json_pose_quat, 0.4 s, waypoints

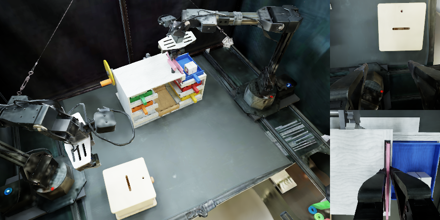R 225 -125 233, 29 7 -96, 6 -100 -6, 3. L -92 285 276, 0 -26 -97, -100 5 -1, 68. Camera -447 227 889, 54 -25 -80, -43 -90 0
{"right": {"position": [0.225, -0.125, 0.233], "rotation": [0.033, -0.989, -0.027, -0.145], "gripper": 0.003}, "left": {"position": [-0.092, 0.285, 0.276], "rotation": [0.092, 0.683, -0.719, 0.093], "gripper": 0.068}}

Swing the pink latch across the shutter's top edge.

{"right": {"position": [0.227, -0.127, 0.229], "rotation": [0.025, -0.989, -0.023, -0.144], "gripper": 0.018}, "left": {"position": [-0.092, 0.284, 0.276]}}
